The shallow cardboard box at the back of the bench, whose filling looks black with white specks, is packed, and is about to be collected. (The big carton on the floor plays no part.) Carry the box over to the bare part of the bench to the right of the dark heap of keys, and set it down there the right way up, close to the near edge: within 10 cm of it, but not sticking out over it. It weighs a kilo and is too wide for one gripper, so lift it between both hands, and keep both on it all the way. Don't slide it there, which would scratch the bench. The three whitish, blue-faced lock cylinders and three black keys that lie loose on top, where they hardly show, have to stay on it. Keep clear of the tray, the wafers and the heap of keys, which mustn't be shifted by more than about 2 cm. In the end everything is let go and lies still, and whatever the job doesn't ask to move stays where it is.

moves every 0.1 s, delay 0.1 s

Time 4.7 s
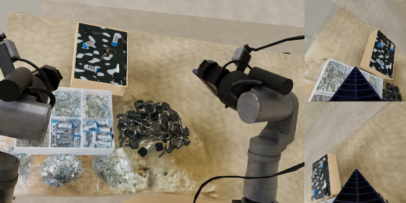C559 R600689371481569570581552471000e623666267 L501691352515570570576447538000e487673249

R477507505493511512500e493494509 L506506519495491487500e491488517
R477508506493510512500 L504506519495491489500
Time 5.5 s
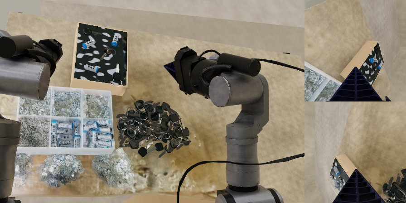C559 R581696375478575562540565436000e613662274 L506696368523573564538433564000e487664263

R478507505494510512500 L506505517495492488500
R488505504496507507500e504494506 L503503511497494493500
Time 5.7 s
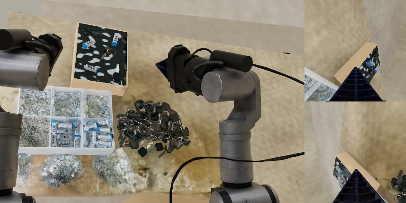C559 R575698376476576560529565430000e610660275 L507698372526573563528432568000e489662266

R490504503497505506500e509493506 L504503509498495494500e494491507
R491504503497505505500 L503503510497495493500e492490507
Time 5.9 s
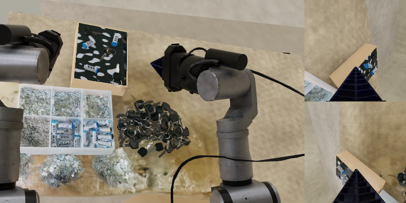C559 R573698377474576560522565427000e610659276 L508698374528573562521432570000e489660268

R488504502496505505500 L500504508497496495500
R490502502497504504500 L502502507498497496500
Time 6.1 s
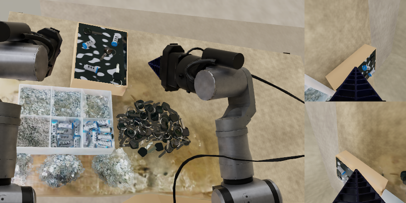C559 R571700377474577558516563424000e610658277 L508699376529573562515433572000e488658269

R493502502498503504500e507496504 L501501506499497496500
R497501502e512496503 L502499504499498498500
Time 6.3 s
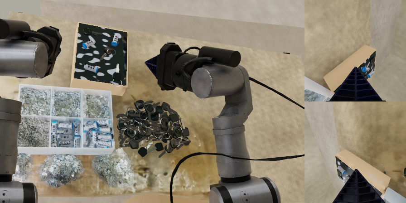C559 R569700378473577558512562423000e610658278 L508700377529573561512433574000e488657270

R499502501500501500500 L502500503499498498500
R494501501499503502500 L502500505499498497500e495494503
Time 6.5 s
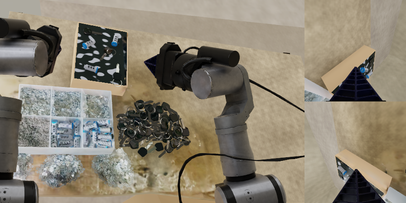C559 R569700378473577558510562422000e612657278 L509700377529573561510434574000e488656271

R493502501498503503500 L502502505499498496500e494493504
R494501502499502503500e505495504 L500502505499498498500
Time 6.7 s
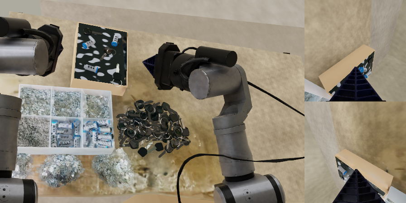C559 R567701378473577557508561421000e611657278 L509700378531573561507434575000e487655272

R497500502e507496503 L501501502
hold
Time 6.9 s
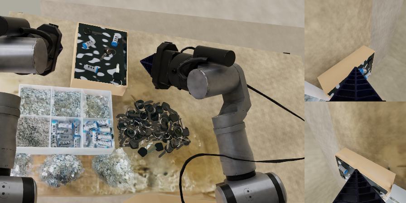C559 R566701378472577557505561421000e612656279 L509701379531573561505435575000e487655272

hold
hold
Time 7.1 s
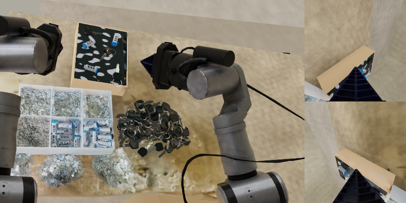C559 R566701378472577557505561421000e612656279 L509701379531573561505435576000e487654272

hold
R497510502 L504509503
R494520504 L508519505
R492526504 L510526504
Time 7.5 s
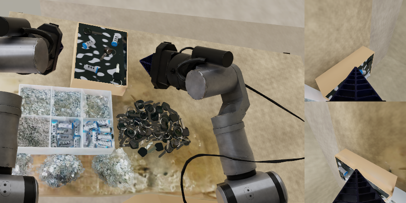C559 R565703379472577558505561421000e611656279 L510703380531572562504434575000e488654273

R493525505 L510525504
R493515505 L510515504
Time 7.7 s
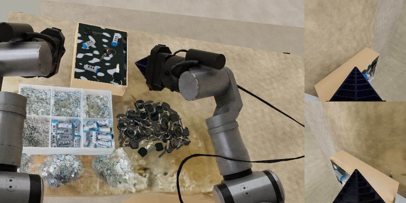C559 R564709380472577558505561421000e609655280 L512708381531572562505434575000e490653274

R493506504500501500500e499491507 L510506504
R491500503e501492506 L510501504
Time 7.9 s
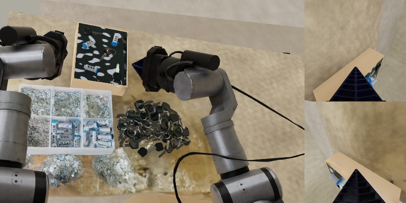C559 R562711381472577557504561421000e608654281 L514711382531573561504435575000e492652275

R493502501 L512501500
R489499500 L512500499
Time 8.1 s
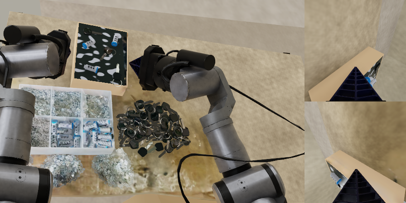C559 R561711382472577558504561421000e608652282 L516711383531573561504434575000e493651276

R486498499 L513499499500501499500e499500500
R488498499500499501500 L510500498e497499500
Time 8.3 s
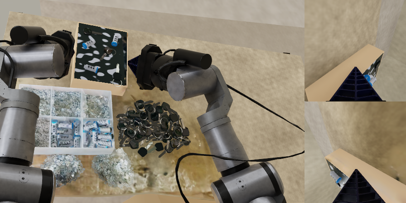C559 R558711382472577558504561421000e607652282 L518710383531572561504434575000e493651276

R489497498 L509501498500502499500
R487495499501498503500e503496503 L512498499
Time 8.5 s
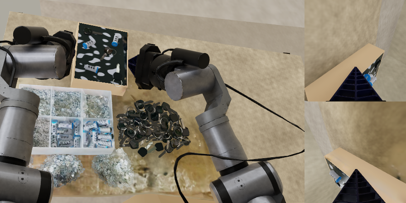C559 R558711382473577558504561421000e607651282 L519710383531573561505434575000e493651276

R484493499501497503500e503495503 L514496500500501498500
R482487500502497503500 L515490501501502497500
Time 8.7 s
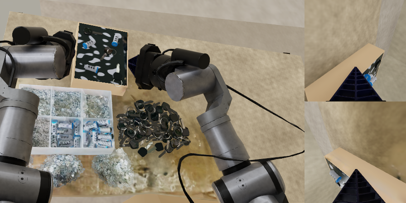C559 R558711382472577558504561421000e608651283 L519710383531572562504434575000e493651276

R480482501503498504500 L516484503502502497500
R480473503504498504500 L516475504504502498500
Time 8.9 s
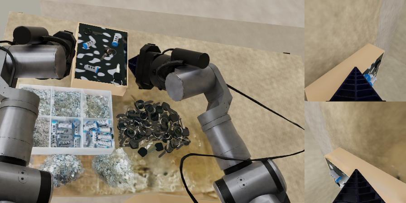C559 R558711382472577558505561421000e608651283 L519710383531573561504434575000e492651276

R480466504506497504500 L515468506506502498500
R486461502505497504500 L521464504505503498500
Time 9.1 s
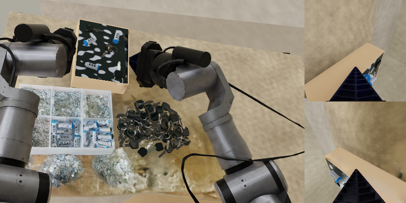C559 R558707383472575560504563422000e609651283 L519706384531571563504433574000e492651275

R492460500504498504500e517496502 L526462501504504498500e495497501
R504461498503498504500e524496501 L539463499504506497500e499495503
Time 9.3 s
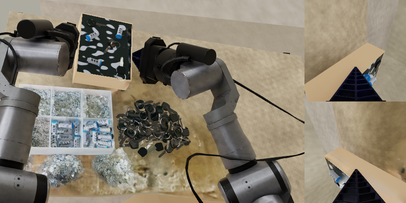C559 R559701384472574561504564424000e612650283 L520700384531570565505431572000e491652275

R513465494502497503500 L547467496503508498500
R518474493502498504500 L552473494502509498500
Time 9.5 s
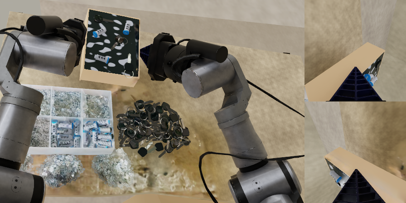C559 R564695383472574561504565424000e618650283 L525695384533569564507430571000e490651275

R519481494502498504500 L552477494503508497500
R517486492501498503500 L550483493503508497500
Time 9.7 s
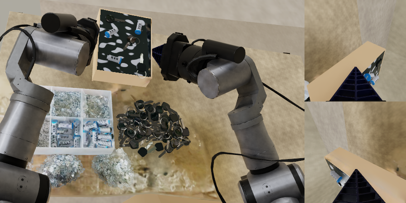C559 R572692382472573562503565424000e624650282 L532692383535569563510430571000e492650276

R517487491502498503500 L550485492503508498500
R518489490502497503500 L550486491503508498500
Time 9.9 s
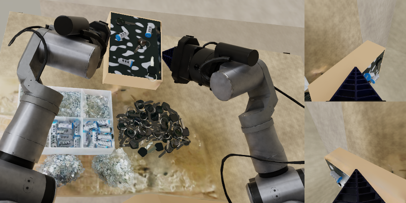C559 R579691381472573562503565424000e629651280 L539691381538568562512430570000e495651276

R519492489501498503500 L551487489502508497500e509496503
R507492493501498503500 L539487492502506497500e503495504
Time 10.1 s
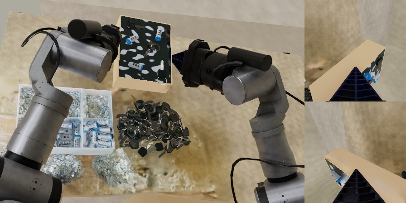C559 R586691379472573562503565424000e633651277 L547691380540568561515429569000e497651276

R505491492502498503500 L537487492503507498500
R511490488502498504500 L543486489503507497500
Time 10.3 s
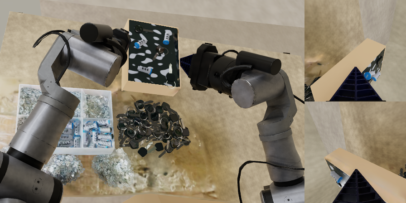C559 R590691377473573562503565424000e637652275 L551691378542568560517429569000e497650277

R520492487501498503500 L551485485503508496500
R507492491501498503500 L538486490503506497500
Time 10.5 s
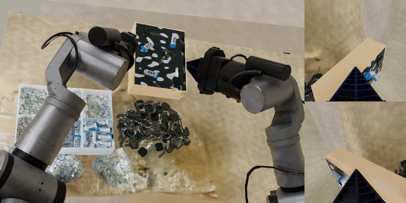C559 R597690375473573563502566424000e641652272 L557690376544568559519429568000e499650277

R505492490501498503500e507506489 L536487489503506497500e502496503
R511493486502497503500e511506485 L542488485503507497500e503495503
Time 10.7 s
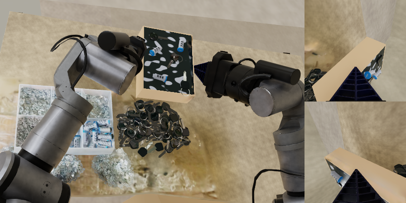C559 R601690373473573562502565424000e644653270 L562690374546567558521429567000e500651277

R518494484502498503500 L548487481503509497500
R506493490501498503500 L536487488503507497500
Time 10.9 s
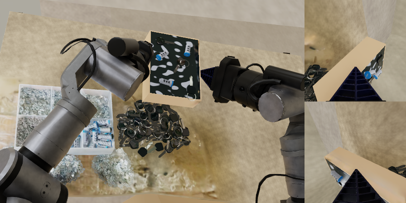C559 R607690370473573562502565424000e647654267 L568690371548567557524428565000e500650277

R506494490501499503500 L536487486503506496500
R511495484501498503500 L540488482503507496500
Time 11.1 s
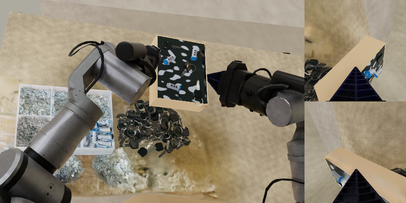C559 R611690368473573563502565424000e650654264 L572690370549567556525428564000e502650277

R518497481501498502500 L547490476502509496500e506497502
R505495488502498503500 L534490484502506497500e500493504
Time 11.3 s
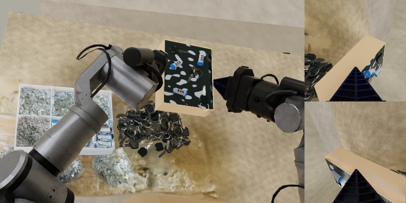C559 R617691364473573562502565424000e653654260 L578690366552566554527427563000e503651276

R503495487502498503500 L532489484503506498500
R509495482502498503500 L537488479503507497500
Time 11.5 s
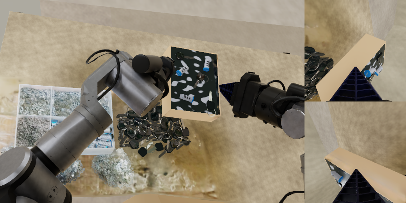C559 R621691362473573563502565424000e656654256 L582691363553566553529427562000e503650277

R517497479 L544489473502509496500
R506496487501499503500 L533490480502506496500
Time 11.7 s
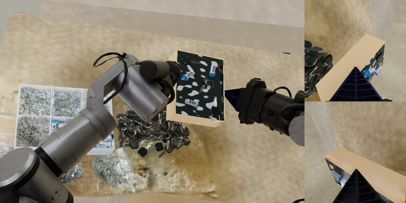C559 R626692357474573563502565424000e658654252 L587691360555566551532427560000e504650276

R504495487501499503500 L531491479502506496500e500496502
R509494480502498503500 L535491474502507496500e500495503
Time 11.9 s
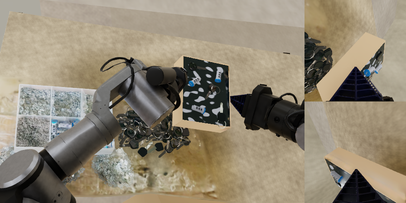C559 R630692354474573563501565424000e660654248 L591691357557565550533426559000e504651276

R514496476502498502500 L539490470503509497500
R505496485 L531487480502507496500
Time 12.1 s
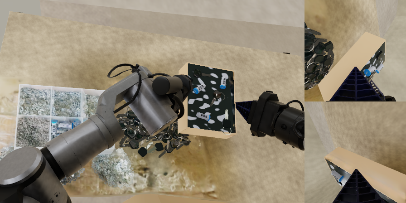C559 R634692350474573563501565424000e662654244 L595692352558565548535426558000e504650277

R505495485 L530487478502506496500
R508494478501499503500 L533488472502507496500
